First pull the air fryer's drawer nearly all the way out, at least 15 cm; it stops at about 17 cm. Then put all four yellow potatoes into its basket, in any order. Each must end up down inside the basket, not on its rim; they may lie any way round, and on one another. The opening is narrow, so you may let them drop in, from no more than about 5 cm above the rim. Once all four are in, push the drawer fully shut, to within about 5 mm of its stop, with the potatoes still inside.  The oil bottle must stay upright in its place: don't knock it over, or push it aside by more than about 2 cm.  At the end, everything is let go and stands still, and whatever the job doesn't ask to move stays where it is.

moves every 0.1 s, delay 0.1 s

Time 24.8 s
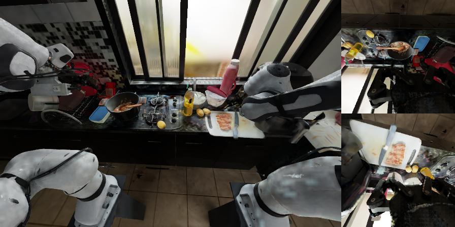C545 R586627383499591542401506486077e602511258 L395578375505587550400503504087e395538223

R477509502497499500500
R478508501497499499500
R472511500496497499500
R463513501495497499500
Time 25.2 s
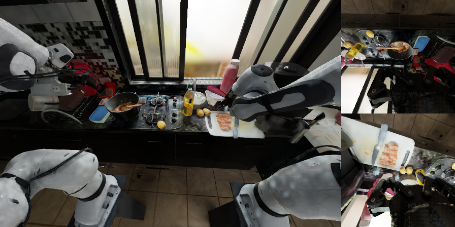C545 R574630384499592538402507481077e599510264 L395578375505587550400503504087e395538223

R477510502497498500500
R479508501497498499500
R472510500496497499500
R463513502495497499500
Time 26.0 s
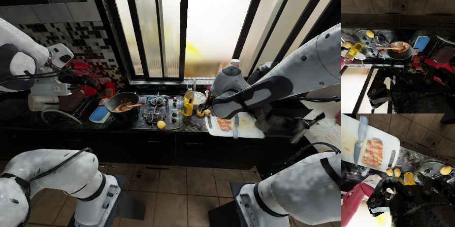C545 R551636385498595530404506472077e592510279 L395578375505587550400503504087e395538223

R476510502496498499500
R478509501497499499500
R473510499496498499500
R463513501495497499500
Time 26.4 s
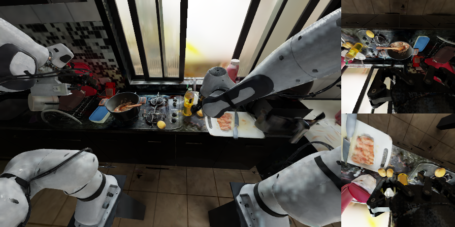C545 R539640386498597526406506468077e587512286 L395578375505587550400503504087e395538223

R476510502496498499500
R479509502497498499500
R473510500496497499500
R463513500495497499500
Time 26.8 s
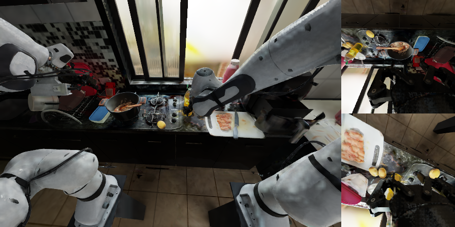C545 R528643387498598521407506463077e582514292 L395578375505587550400503504087e395538223

R475510502496499499500
R479509501497498499500
R474510500496497499500
R463513500495497499500
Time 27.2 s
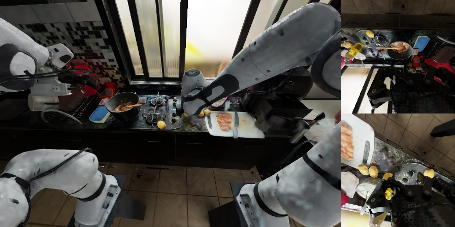C545 R517647387498599517409505459077e577517299 L395578375505587550400503504087e395538223

R475510502496499500500
R478509502497498499500
R474510500496497499500
R463513500495497499500
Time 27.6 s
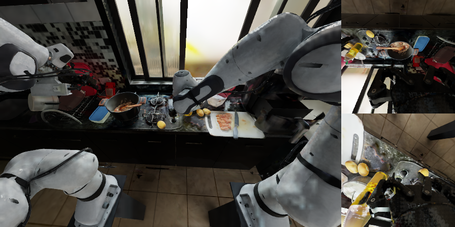C545 R505650388498599512411504455077e571522305 L395578375505587550400503504087e395538223

R476510502496499499500
R479509501497498499500
R473509500496497499500
R464513500495497499500
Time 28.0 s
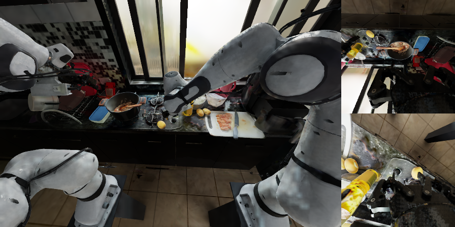C545 R493653389499600508413503451077e566527311 L395578375505587550400503504087e395538223

R475511502496498499500
R483507501497498499500
R485506499497498499500
R482507499497499499500
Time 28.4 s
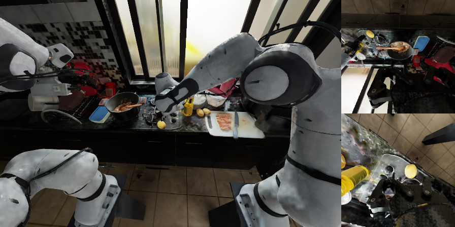C545 R484656390500600504415502448077e560533315 L395578375505587550400503504087e395538223

R485508500
R490505500498499500500
R492504499
R493505499
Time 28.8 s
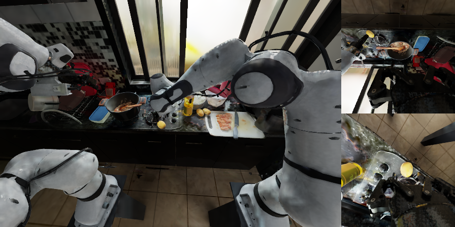C545 R479658390500600502415501447077e557537318 L395578375505587550400503504087e395538223

R493505499498500499500
R493505498
R493504499498500500500
R496504499
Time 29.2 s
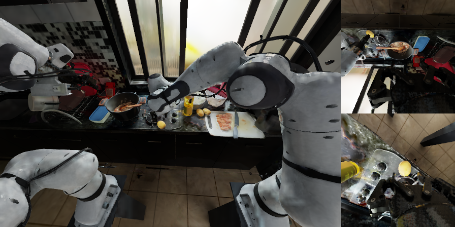C545 R476659391500600501416501446077e556539318 L395578375505587550400503504087e395538223

R499503499
R500502499
R500503498
R500503498
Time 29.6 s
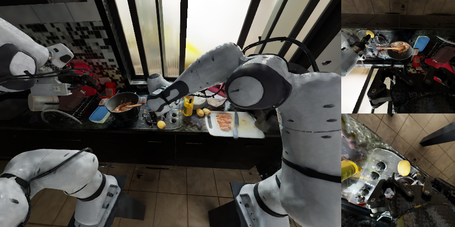C545 R476659390500600501416500446077e555540319 L395578375505587550400503504087e395538223

R500502499
hold
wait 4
R500514500
R500525500500499500500
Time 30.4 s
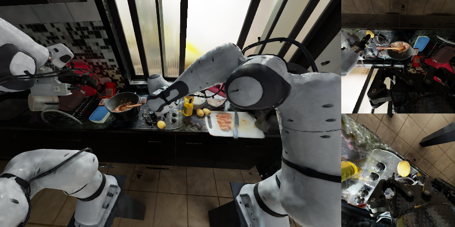C545 R476661390500600500416500446077e555541320 L395578375505587550400503504087e395538223

R499530502
R500515503
R500508502
R500509500
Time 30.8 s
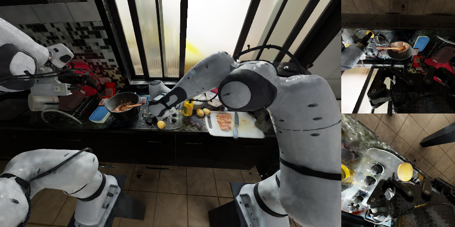C545 R476669390499600499416499446077e553545322 L395578375505587550400503504087e395538223

R500514500
R500512502
R500507502
R500506502
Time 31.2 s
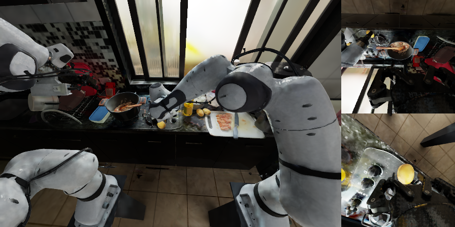C545 R476674390500600499416499445077e552547323 L395578375505587550400503504087e395538223

R500508501
R500508501501499499500
R500507501
R499503502501500500460
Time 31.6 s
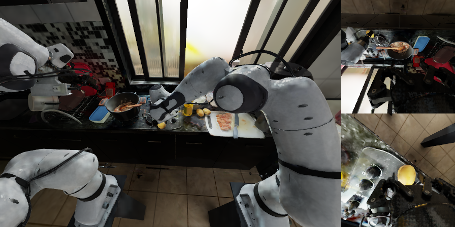C545 R476677390500600499417500445077e552548324 L395578375505587550400503504087e395538223

R500501502501500500460
R500500501500500500460
R500500500500500500460
R500500500500500500460
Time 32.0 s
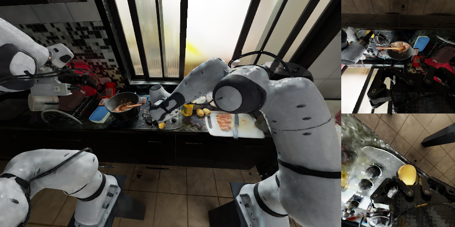C545 R476677390500600500417500445056e551549324 L395578375505587550400503504087e395538223

R500500500500500500460
R505477500501500500460
R509453500
R526441499502503500490
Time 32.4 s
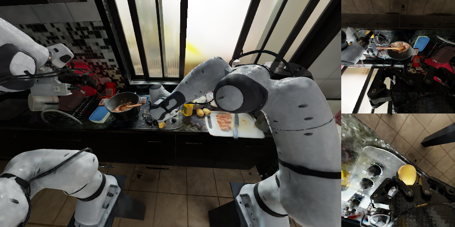C545 R476672391500600501417500445056e553546322 L395578375505587550400503504087e395538223

R539451497502505500490
R549468499504506501490
R549470500505506502490
R550467499505507502490
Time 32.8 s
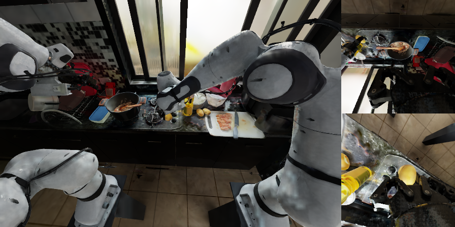C545 R494651391499600506412502452056e565528311 L395578375505587550400503504087e395538223

R550467498504507502490
R549468499504506502490
R549468499505506501490
R550468499505507501490
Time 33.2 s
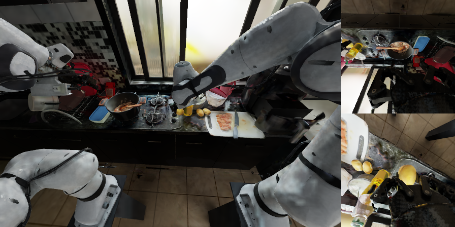C545 R515638392498599512408503461056e577517299 L395578375505587550400503504087e395538223

R550468499505507501490
R549468500505506502490
R549468499504506502490
R549468499504506502490
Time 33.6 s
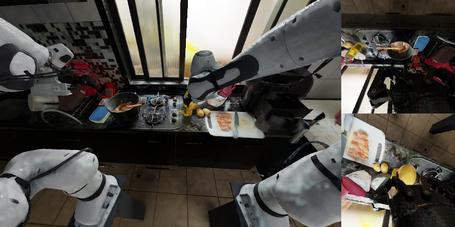C545 R535624392497598519404503471056e587512284 L395578375505587550400503504087e395538223

R549468499504506501490
R549468499505506501490
R549469499505506501490
R551470499505507501490
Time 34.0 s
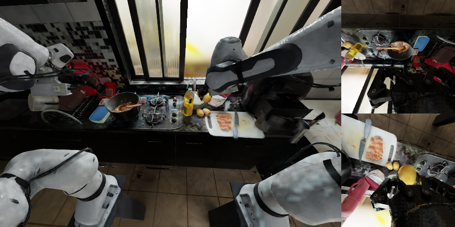C545 R556611392498596527402503480056e595510270 L395578375505587550400503504087e395538223

R551471499504507501490
R544480499504505501490
R538490499503504501490
R534496500503505501490
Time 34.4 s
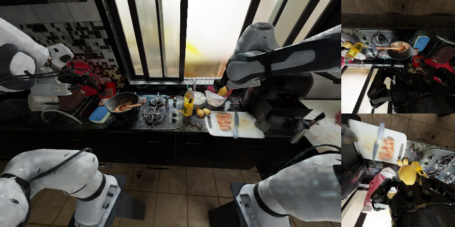C545 R575602392498595532401502489056e600510259 L395578375505587550400503504087e395538223

R524496501503503500490e499501490
R524499499503503500490
R528504499503504501490
R538505500504505501490
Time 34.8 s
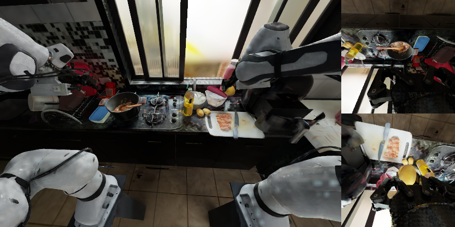C545 R586602392500594535400502495056e600511256 L395578375505587550400503504087e395538223

R526502500503503501490
R523503499503503501490
R528504500504503501490
R538506500505504500490
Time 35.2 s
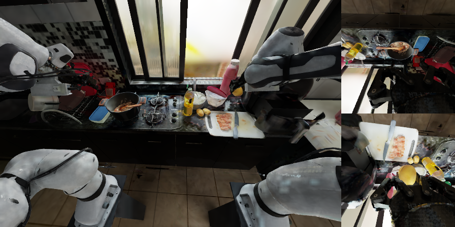C545 R596603393500592539400501500056e601511254 L395578375505587550400503504087e395538223

R525504499503502500490
R523504500504502500490
R529504501506502500490
R538507500507502499490
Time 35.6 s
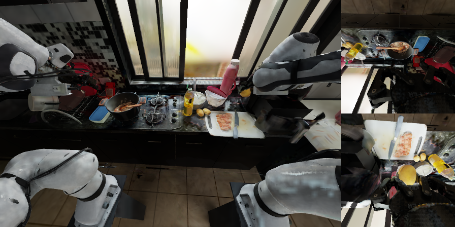C545 R611606393502589546400500504056e602512253 L395578375505587550400503504087e395538223

R524505499505501499490
R523503501505501500490
R529504502506502500490
R538507501507502499490
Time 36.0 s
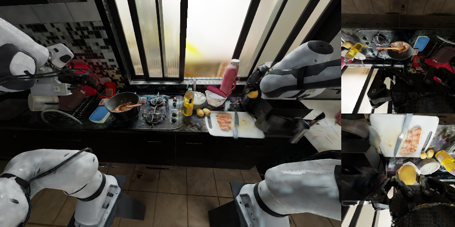C545 R623607393504585552400501507056e604512253 L395578375505587550400503504087e395538223

R524505501505501499490
R522504502506501500490
R528504502507502500490
R537507501508502500490
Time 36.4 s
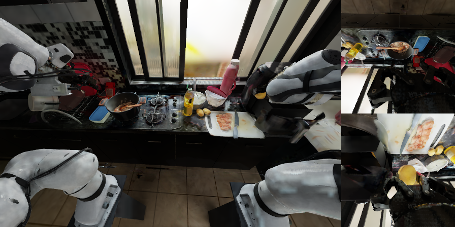C545 R635609393507580560400501510056e607512255 L395578375505587550400503504087e395538223

R523505501505501500490
R522504502505501500490
R528504502506501500490
R538507502507502499490
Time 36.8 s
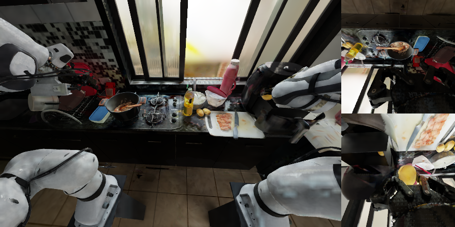C545 R647611393509575566401501512056e613513257 L395578375505587550400503504087e395538223

R524504502505501500490
R522503503505501500490
R528504503507501500490
R537506501508502499490
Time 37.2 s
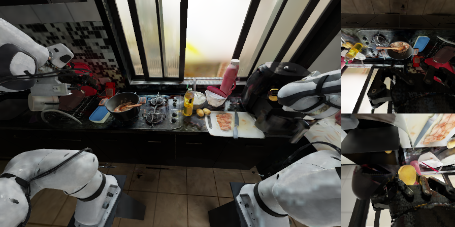C545 R660613393512569571401501515056e622515259 L395578375505587550400503504087e395538223

R523505501506501500490
R521507503504500500490
R526511504505501500490
R533514503506501500490
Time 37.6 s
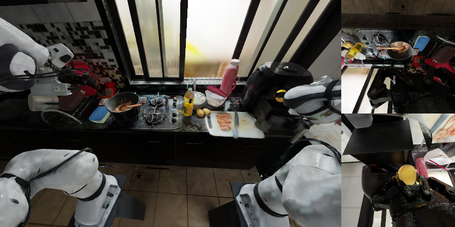C545 R671616394514564576402501517056e633520259 L395578375505587550400503504087e395538223

R521510502504500500490
R515511502
R512512503
R511514504501500501490
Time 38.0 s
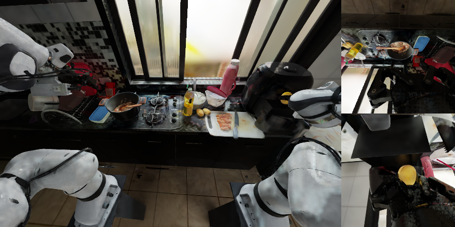C545 R679621394515562577402501518056e643526260 L395578375505587550400503504087e395538223

R509510503
R507509501
R505507501
R504505502
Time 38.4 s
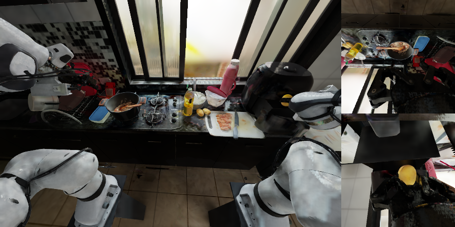C545 R683625394514561578402500518056e647529261 L395578375505587550400503504087e395538223

R504505502
R504506502
R504506502
R502504502501500500490
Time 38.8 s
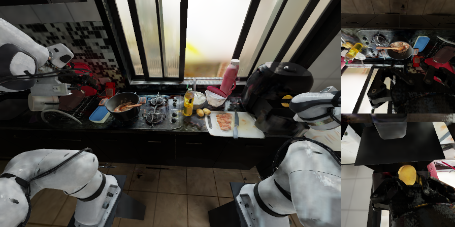C545 R685627394514561578402500518056e649530261 L395578375505587550400503504087e395538223

R501502501
hold
hold
hold
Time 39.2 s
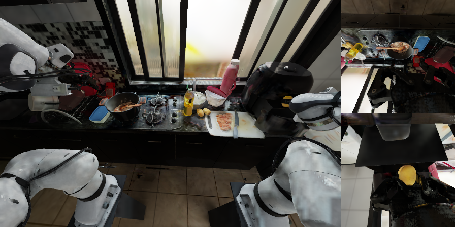C545 R686627394515560578402500518056e650531262 L395578375505587550400503504087e395538223

R498500501
hold
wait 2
R500500500501500500524
R500500500501500500524
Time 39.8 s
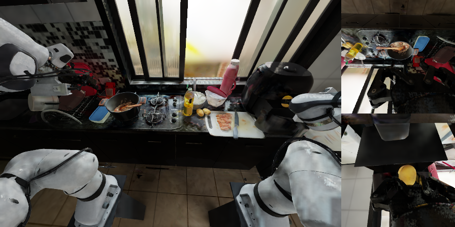C545 R685627395514560579402500518056e649531261 L395578375505587550400503504087e395538223

R483487488495500501524
R466474477490500501517
R456467466486500502507
R458469467487501502500
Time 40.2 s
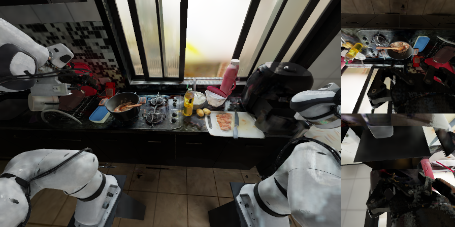C545 R674620389514568572402501518080e636523256 L395578375505587550400503504087e395538223

R459464467488500503500e431484453
R453464463485500502500e427491447
R463476471488500501500e446496462
R481486479492501500500e465499476
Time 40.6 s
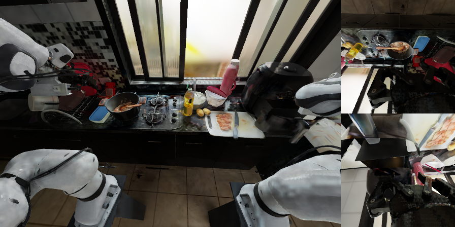C545 R661608380510576564401499517080e617516246 L395578375505587550400503504087e395538223

R496497491497501500500
R500504502
R500502502
hold
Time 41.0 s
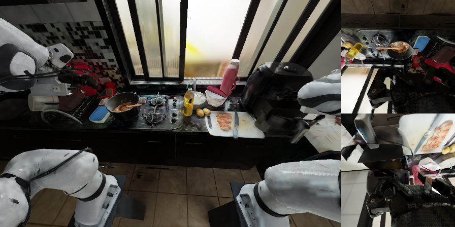C545 R660607378511578562402500517080e611516241 L395578375505587550400503504087e395538223

hold
hold
hold
hold
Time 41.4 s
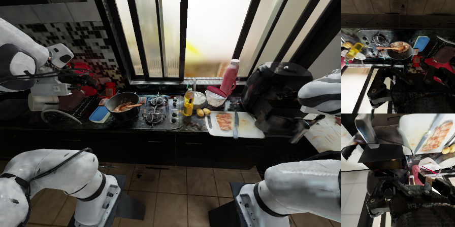C545 R660607378511578562402500518080e610516243 L395578375505587550400503504087e395538223

R499501503499499498500e498498505
R497502511495494494500e496493517
R492504523490488490500e494488535
R485507537486483487500e491485552
R472511549484477485500e488487564
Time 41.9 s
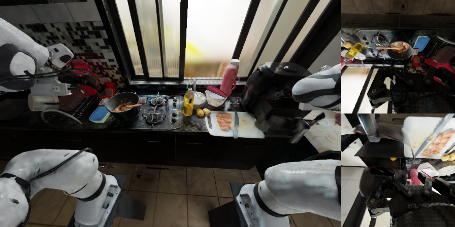C545 R656609386512584553401514499080e608513255 L395578375505587550400503504087e395538223

R456520555482472485500e484491573
R439529558480469486500e480498578
R423540557480466488500e476506580
R410550550480464491500e474515579
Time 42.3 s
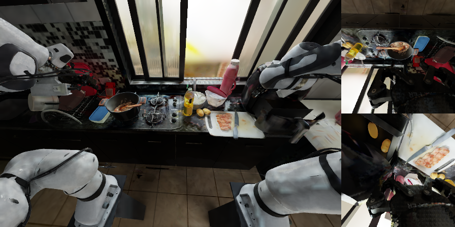C545 R635619406511593536415527455080e602511280 L395578375505587550400503504087e395538223

R401558538481465495500e473522572
R400558525482467498500e473527563
R404556512484470500500e474529553
R420548502486476502500e480527541
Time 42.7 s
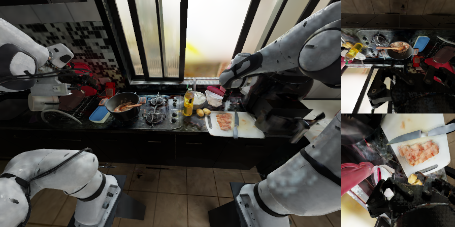C545 R588648420504599509456510411080e590521310 L395578375505587550400503504087e395538223

R440535497490482502500e485521528
R465519497494490502500e492513515
R490505500498497501500e498504505
R502498501
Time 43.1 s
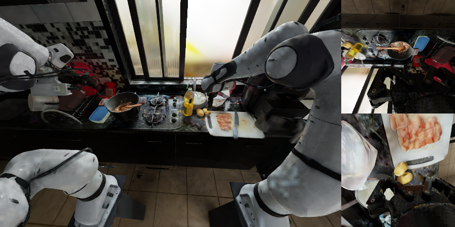C545 R570658419500600500472500404080e585528320 L395578375505587550400503504087e395538223

R502497501
hold
hold
hold
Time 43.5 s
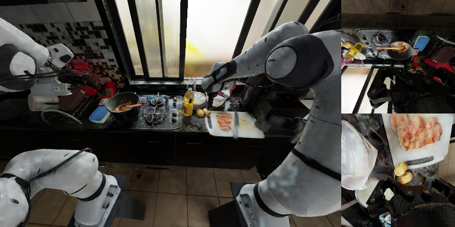C545 R571658419500600500472500404080e586528320 L395578375505587550400503504087e395538223

hold
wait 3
R501514505
R501526510
R500532514
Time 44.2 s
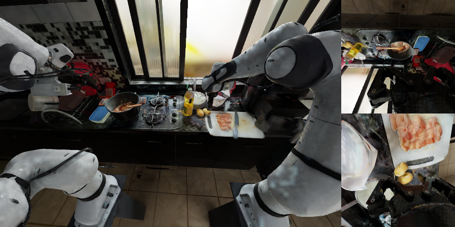C545 R571662420500600499472499404080e585530322 L395578375505587550400503504087e395538223

R499518510
R499510504
R500511500
R500517500
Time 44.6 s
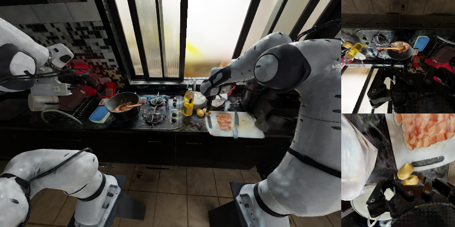C545 R571669422501600499472499404080e584534327 L395578375505587550400503504087e395538223

R499515502
R499509502
R499508502
R499509502
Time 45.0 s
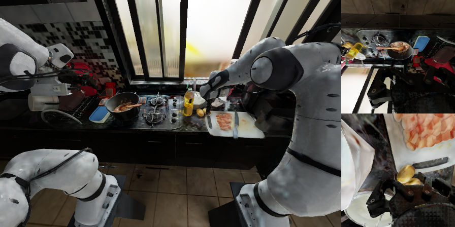C545 R571673422501600499472500404080e584536329 L395578375505587550400503504087e395538223

R499509502
R498508502
R499505502
R499504502500500501460
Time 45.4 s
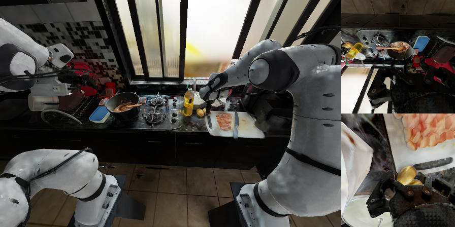C545 R571676422501600499472500404080e584538330 L395578375505587550400503504087e395538223

R499502502500500501460
R499501501500499501460
R499501501500499500460
R499502501500500500460
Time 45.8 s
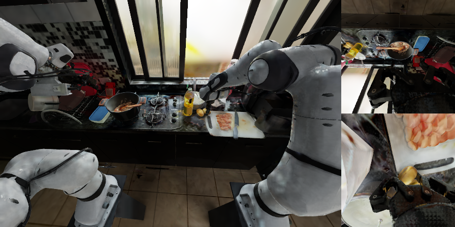C545 R571676422500600500473500404061e584538331 L395578375505587550400503504087e395538223

R499502501500500500460
R499501501500500500460
hold
hold
